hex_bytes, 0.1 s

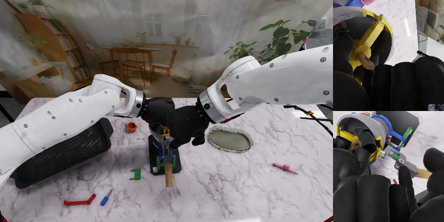R 60 447 292, 22 97 -1, 97 -22 -11, 32, tips -20 -127 187, -4 -172 197, -24 -135 99, -2 -129 88, 10 -129 84. L -7 498 405, 2 98 18, 98 -5 18, 28, tips -15 136 198, -2 168 189, -23 135 90, -9 132 79, 7 126 76. Camera 705, 0 73 68, 100 -1 0

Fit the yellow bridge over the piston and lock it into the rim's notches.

800800800800800800A578008008008008008008008008008008008008008008008067FA8027F27FD880DAB800800800800800800800800800800800800800800800
